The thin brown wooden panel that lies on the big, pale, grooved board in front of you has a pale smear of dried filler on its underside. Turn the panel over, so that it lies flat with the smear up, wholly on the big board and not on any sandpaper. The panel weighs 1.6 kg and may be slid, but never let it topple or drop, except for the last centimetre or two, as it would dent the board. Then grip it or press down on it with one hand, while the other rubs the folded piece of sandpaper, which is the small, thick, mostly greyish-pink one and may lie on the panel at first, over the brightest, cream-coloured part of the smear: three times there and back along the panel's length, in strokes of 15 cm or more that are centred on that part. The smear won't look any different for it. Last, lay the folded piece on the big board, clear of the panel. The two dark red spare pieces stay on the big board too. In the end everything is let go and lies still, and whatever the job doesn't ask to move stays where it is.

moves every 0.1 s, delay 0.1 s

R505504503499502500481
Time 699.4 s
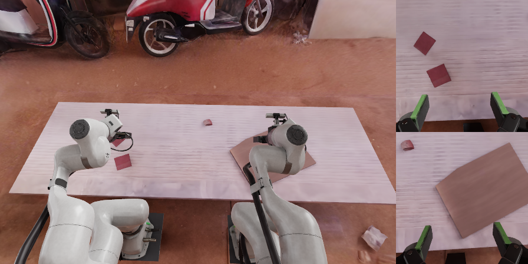C556 R586717385505588548600496497091e564675236 L403718391501587549600499498091e416674241

R510508506499503501481
R520516512498506502482
R530523519497509503500
R535527522496511503500
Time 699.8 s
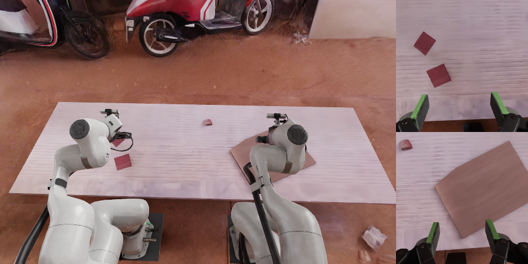C556 R588719386505588547600497495072e563673238 L403718391501587549600499498091e416674241

R538529525495512503500
R539529526495513502500
R539527527495513502500
R540525527495513502500
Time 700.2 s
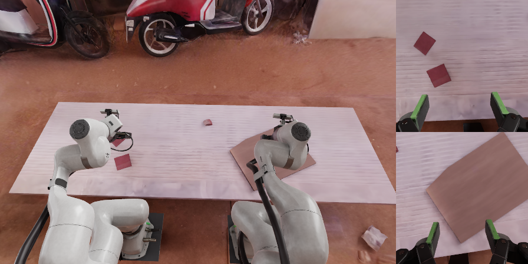C556 R598729391506590544599500485072e563664247 L403718391501587549600499498091e416674241

R541525527495513503500
R542524527495514503500
R542525528495514502500
R542525528495514502500
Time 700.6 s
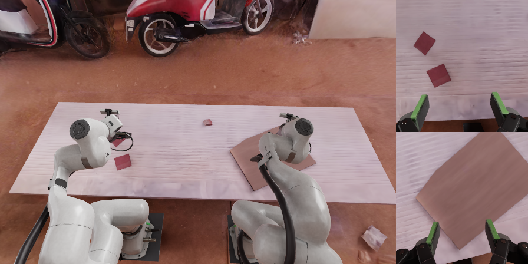C556 R608737397508592539597503474072e564656261 L403718391501587549600499498091e416674241

R541526528495513502500
R541526528494513503500
R541526529495514503500
R540526529495514503500
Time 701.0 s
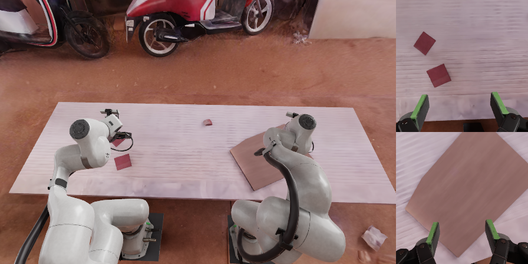C556 R618745403509594533593504463072e568650277 L403718391502587549600499498091e416674241

R540526530496514503500
R539527530496514504500
R539527530496514504500
R539527530496514504500
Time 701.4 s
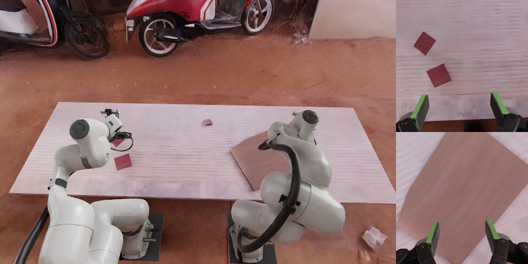C556 R629754409510596527588504452072e573647293 L403718391502587549600499498091e416674241

R539527530496514504500
R539527530496514504500
R540527530496515503500
R540528530496515503500
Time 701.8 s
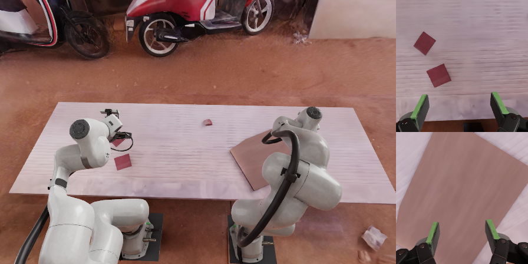C556 R639762415509597521581505442072e577649309 L403718391502587549600499498091e416674241

R538527529496514504500
R538528528496514504500
R538528528495514504500
R538527528495514504500
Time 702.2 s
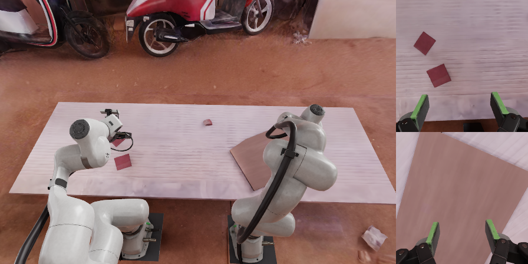C556 R650770421509598517573505432072e582653324 L403718391502587549600499498091e416674241

R538527528495514505500
R539527529496514505500
R539527528496514504500
R539528529496514504500
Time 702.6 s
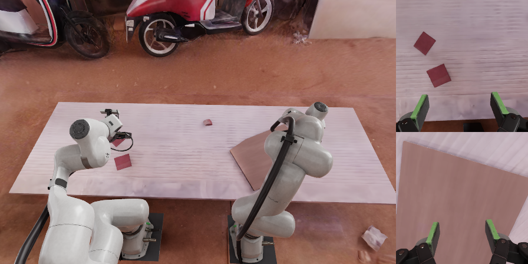C556 R660779427507599511565504424072e588661338 L403718391501587549600499498091e416674241

R538528529496514504500
R537528530496513504500
R538528530496513504500
R538529530496513504500
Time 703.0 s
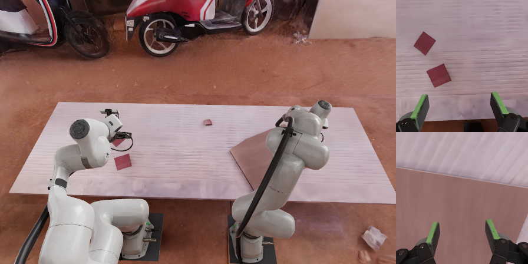C556 R670787432505600506555502417072e594671349 L403718391502587549600499498091e416674241

R537529530496513504500
R533531528497511503500
R527531525498510503500
R521528522499508503500
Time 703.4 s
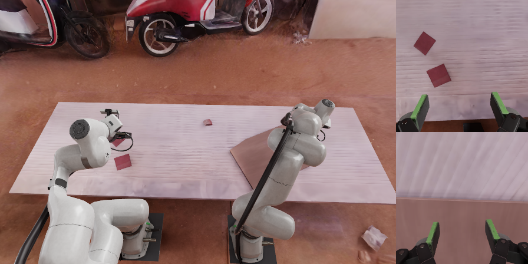C556 R680796438503600501546500411072e601684357 L403718391502587549600499498091e416674241

R515524519499507503500
R512518516500506502500
R508510514501505502500
R505508511501504502500
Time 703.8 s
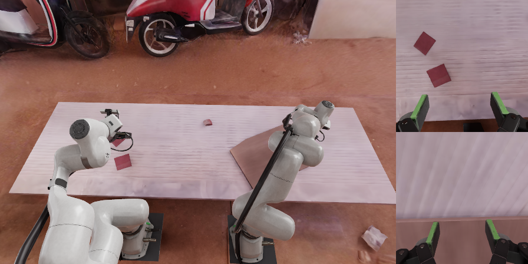C556 R685804441502600499542498409072e606695361 L403718391502587549600499498091e416674241

R502506508501503502500
R500507507501503502500
R500508506501503502500
R500508506501503502500
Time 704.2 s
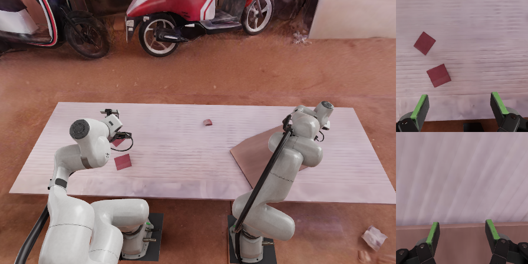C556 R686807442501600498542498409072e607698362 L403718391502587549600499498091e416674241

R500509506502503502500
R501506506502503502500
R501503506502503501500
R502501507502503501500
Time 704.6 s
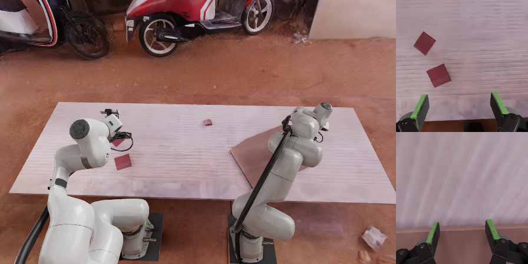C556 R685809441501600498542498409072e607699362 L403718391502587549600499498091e416674241

R502500508502503501500
R501500508502503501500
R501500507502503501500
R501500507502503501500
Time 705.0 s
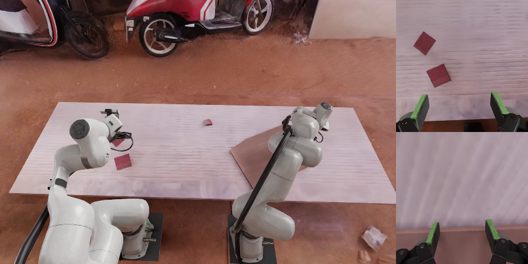C556 R686809442501600498542498409072e608700362 L403718391502587549600499498091e416674241

R501500506502503501500
R501500506502503501500
R501500506502503501500
R501500506502503501500
R501500506502503501500
R501500506
R501500504
R501501503
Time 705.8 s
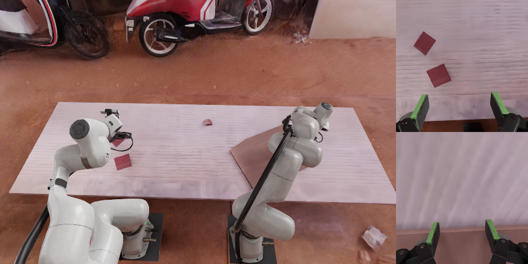C556 R686809443500600499540499408072e608700362 L403718391502587549600499498091e416674241

hold
hold
hold
hold
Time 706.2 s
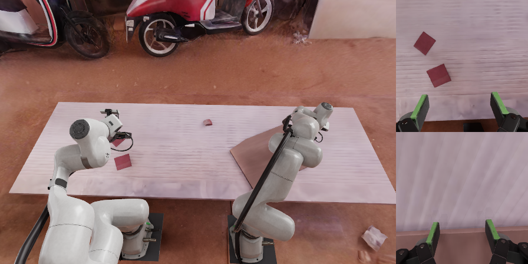C556 R686809443500600500539500408072e608701362 L403718391502587549600499498091e416674241

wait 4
R499503499
R499506498
R499509498
R499511498
R500512499
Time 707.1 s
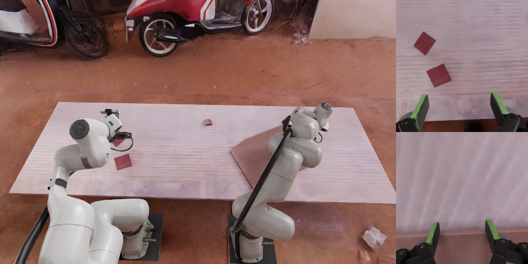C556 R686811443499600499539500408072e608701363 L403718391502587549600499498091e416674241

R501512499
R499510499
R497507499
R494504498
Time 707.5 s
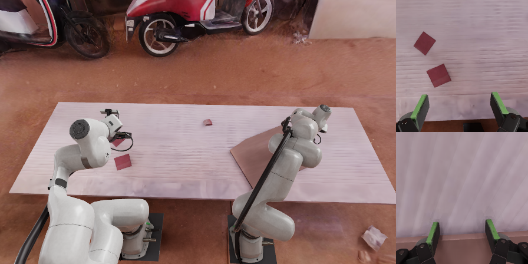C556 R685814442499600499539499408072e609703363 L403718391502587549600499498091e416674241

R492502496
R488500492
R485498489
R479496485
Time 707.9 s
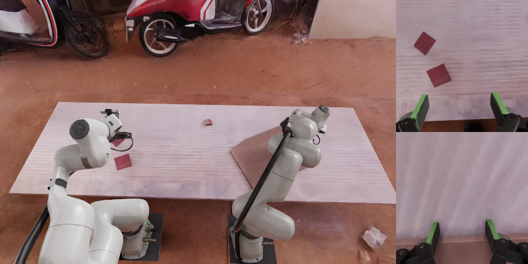C556 R684815443499600500539500408072e608703363 L403718391502587549600499498091e416674241

R473495481
R469495477
R467495474
R462495469498501501500
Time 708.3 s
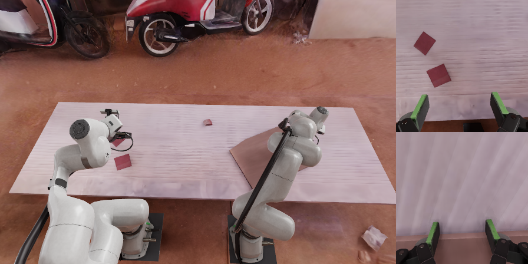C556 R682815442501600502538501408072e606699363 L403718391502587549600499498091e416674241

R458496466497501502500
R456496464497502502500
R456495463497502502500
R456495462497503502500
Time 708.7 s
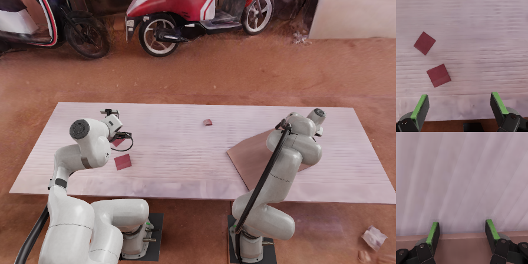C556 R677815438502600502537501407072e603693361 L403718391502587549600499498091e416674241

R456496461497503502500
R456496461497503502500
R456496462498503502500
R456496462498503502500
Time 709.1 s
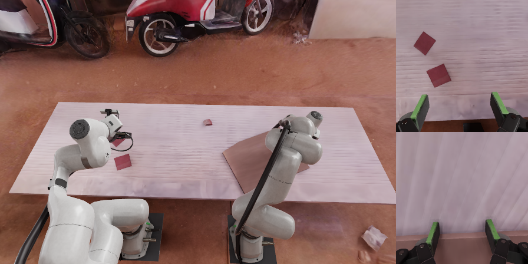C556 R670815433501600502535501406072e600686359 L403718391502587549600499498091e416674241

R456496461498503502500
R455496461498503502500
R455495462498503502500
R455496462497503502500
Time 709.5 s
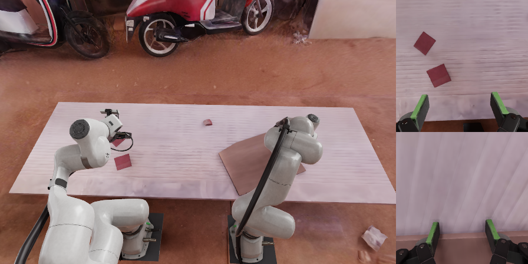C556 R664815427501600502533501406072e597681357 L403718391502587549600499498091e416674241

R454496462497503502500
R455496463498503501500
R454496463498503501500
R454496462498503501500
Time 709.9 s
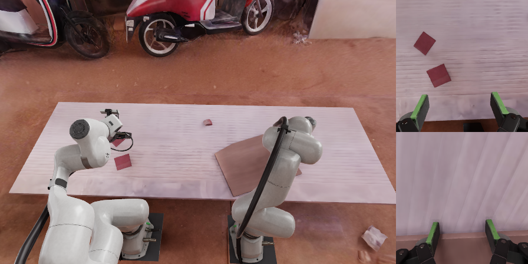C556 R658815423501600501530501405072e593677355 L403718391502587549600499498091e416674241

R454496462498503502500
R454495462498503502500
R453496462498503502500
R453495463498503502500
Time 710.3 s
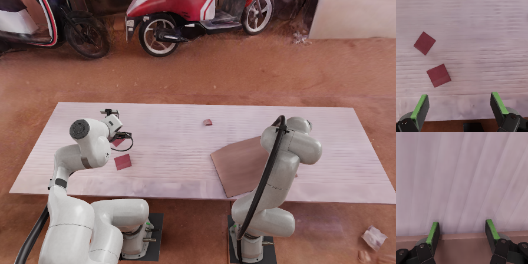C556 R651815418501600501527501404072e590673352 L403718391502587549600499498091e416674241

R453495463499503502500
R453496463499502502500
R453495464499502502500
R453496464498502502500
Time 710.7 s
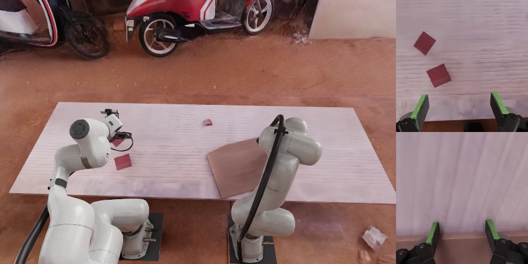C556 R644815413501600501525501403072e587669350 L403718391502587549600499498091e416674241

R452496464498502502500
R452496464498502501500
R453495465499502501500
R459495468
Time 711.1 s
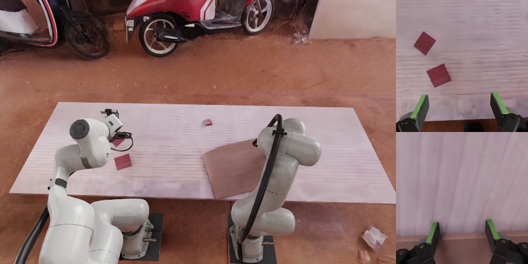C556 R637815408501600501522500403072e584666347 L403718391502587549600499498091e416674241

R461496469499501502500
R463496470
R464496471499501502500
R466496474
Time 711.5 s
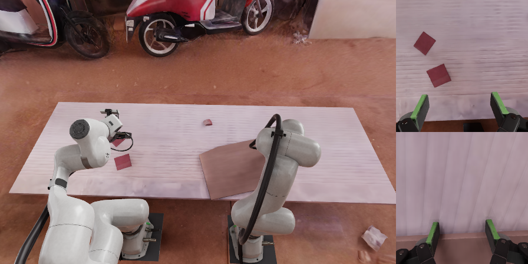C556 R632815405501600501520500402072e582664345 L403718391502587549600499498091e416674241

R469496476
R472496478
R477496480
R481496482
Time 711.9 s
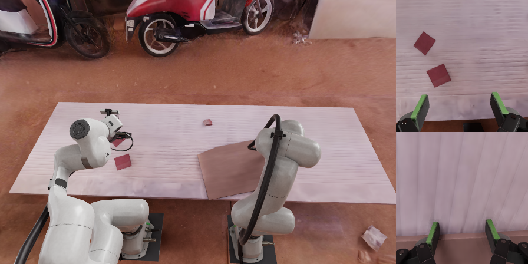C556 R630815404501600501520500402072e582663344 L403718391502587549600499498091e416674241

R484496484
R487497485
R488497485
R488497485
R488497485
R488497485
R488497485
R488497485
R488496487
R488497489
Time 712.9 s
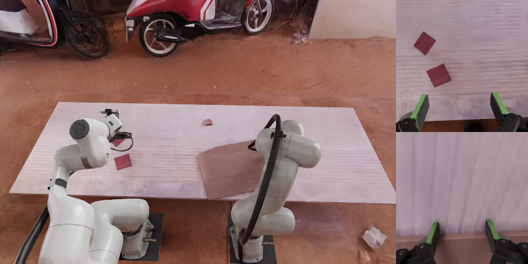C556 R630815402501600500519500402072e582663344 L403718391502587549600499498091e416674241

R489497491
R491497494
R492498495
R492498496
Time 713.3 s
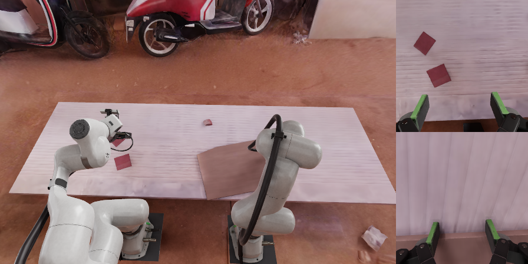C556 R629815401500600500518500402072e581662343 L403718391502587549600499498091e416674241

R492498496
R492498496
R492498496
R492498496
R493498496
R494498497
R495499498
R496499499
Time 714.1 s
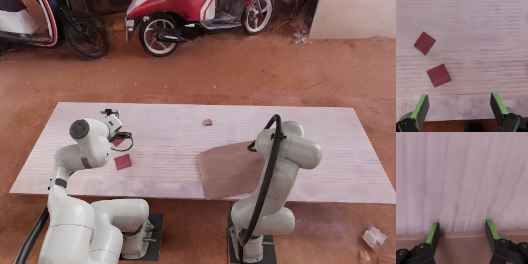C556 R628815400500600500519500402072e581662342 L403718391502587549600499498091e416674241

R497499500
R497499500
R497499500
R497499500
R497499500
R497499500
R498500500
hold
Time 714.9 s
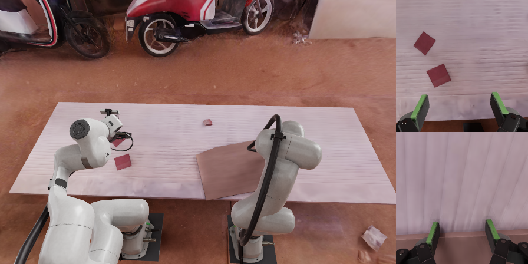C556 R627814400500600500519500402072e581661342 L403718391502587549600499498091e416674241

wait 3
R499500507
R498501514500501500500
R497501522
R496501529
R497502535
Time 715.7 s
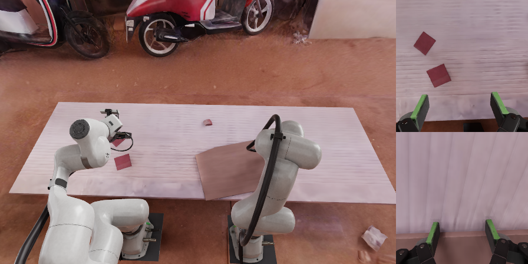C556 R626814401500600500521500402072e580661342 L403718391502587549600499498091e416674241

R499504538
R500507531499504499500
R503510524499505498500
R504510515499505497500
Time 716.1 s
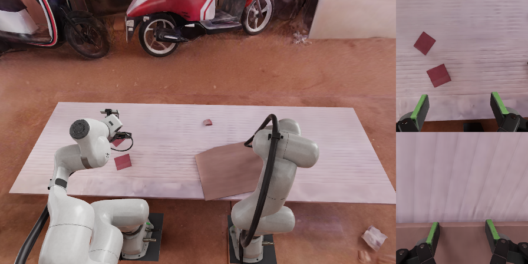C556 R621812408497600500523501403072e578662343 L403718391502587549600499498091e416674241

R502510509500505497500
R499508504500505497500
R496507500500505497500
R491507495500506497500
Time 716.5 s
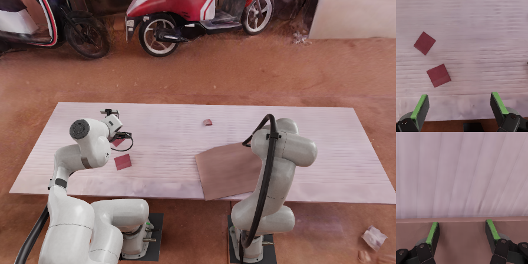C556 R618813409497600499523500403072e577662343 L403718391502587549600499498091e416674241

R487507491500506497500
R485507487500506497500
R485507484500507497500
R485507482500507497500
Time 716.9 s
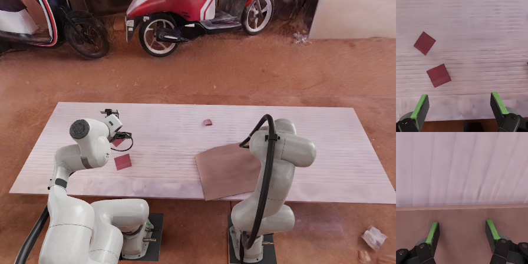C556 R612812407498600500522500402072e575660342 L403718391502587549600499498091e416674241

R485507481500508497500
R500500500500500500500
R500500500
R505500504
